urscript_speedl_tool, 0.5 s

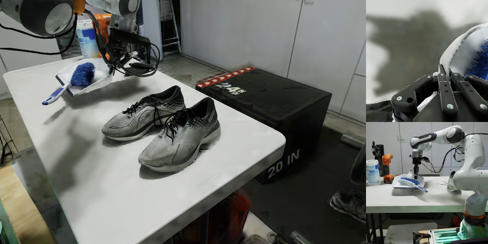R -297 372 957, -34 93 -16, -79 -38 -48, 7. Camera 449, -1 54 84, 100 3 0

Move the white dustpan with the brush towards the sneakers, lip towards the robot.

speedl(in_tool([0.015, -0.020, 0.035, 0.00, 0.02, -0.07]), a=5)
rq_move(255)
